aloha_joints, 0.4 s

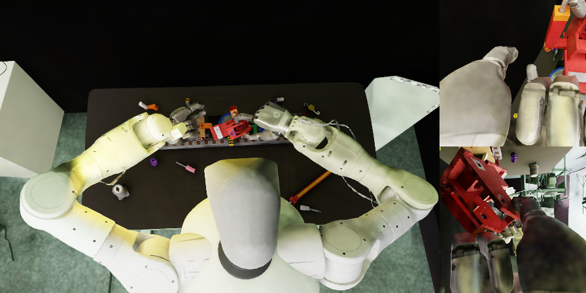R joints 59 -58 22 111 -108 -9 11, 412 -37 270, 8 73 -68, -75 -40 -52, 38, tips -34 -73 201, -31 -119 201, -15 -76 99, 4 -80 92, 22 -87 79. L joints 135 -52 -53 112 72 -18 -20, 472 91 302, 50 -87 0, -13 -8 -99, 26, tips -34 87 194, -32 120 193, -12 79 97, 5 80 91, 24 86 80. Camera 3 52 1301, 32 -1 -95, -7 -100 -1
[2.355, -0.910, -0.929, 1.961, 1.253, -0.313, -0.341, 0.27, -0.034, 0.087, 0.194, -0.032, 0.120, 0.193, -0.012, 0.079, 0.097, 0.005, 0.080, 0.091, 0.024, 0.086, 0.080, 1.034, -1.019, 0.376, 1.941, -1.877, -0.164, 0.185, 0.40, -0.034, -0.073, 0.201, -0.031, -0.119, 0.201, -0.015, -0.076, 0.099, 0.004, -0.080, 0.092, 0.022, -0.087, 0.079]

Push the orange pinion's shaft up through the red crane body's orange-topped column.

[2.356, -0.910, -0.929, 1.961, 1.253, -0.313, -0.342, 0.30, -0.034, 0.087, 0.194, -0.032, 0.119, 0.193, -0.012, 0.079, 0.097, 0.005, 0.080, 0.091, 0.024, 0.086, 0.080, 1.042, -0.948, 0.380, 1.862, -1.795, -0.108, 0.147, 0.26, -0.034, -0.073, 0.201, -0.031, -0.119, 0.201, -0.015, -0.076, 0.100, 0.004, -0.080, 0.092, 0.022, -0.087, 0.079]
